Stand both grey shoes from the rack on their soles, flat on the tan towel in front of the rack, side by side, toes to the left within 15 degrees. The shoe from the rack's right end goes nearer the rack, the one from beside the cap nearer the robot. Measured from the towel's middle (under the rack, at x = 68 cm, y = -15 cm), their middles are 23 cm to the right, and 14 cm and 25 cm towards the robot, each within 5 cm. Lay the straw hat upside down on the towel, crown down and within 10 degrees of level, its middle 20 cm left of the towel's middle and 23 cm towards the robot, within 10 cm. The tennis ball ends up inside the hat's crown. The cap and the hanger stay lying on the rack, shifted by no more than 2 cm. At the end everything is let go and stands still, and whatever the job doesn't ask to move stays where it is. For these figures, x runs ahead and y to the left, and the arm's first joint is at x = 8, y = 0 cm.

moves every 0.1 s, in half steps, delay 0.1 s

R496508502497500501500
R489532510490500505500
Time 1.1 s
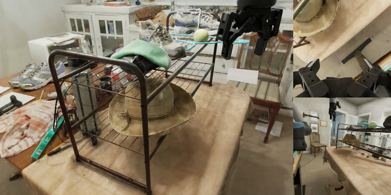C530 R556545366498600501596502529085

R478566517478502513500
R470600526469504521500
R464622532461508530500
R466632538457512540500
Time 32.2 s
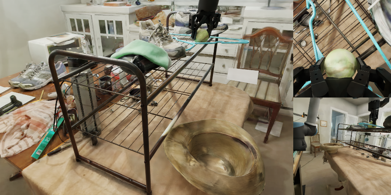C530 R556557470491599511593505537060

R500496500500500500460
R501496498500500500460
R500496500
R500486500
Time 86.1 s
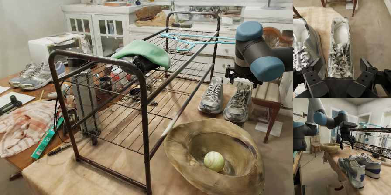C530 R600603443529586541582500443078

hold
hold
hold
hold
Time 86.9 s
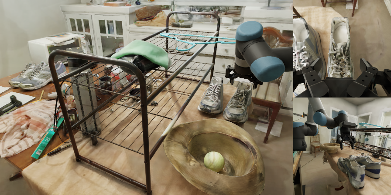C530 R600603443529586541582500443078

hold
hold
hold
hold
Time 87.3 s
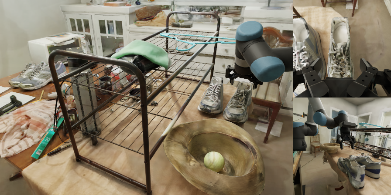C530 R600603443529586541582500443078

done
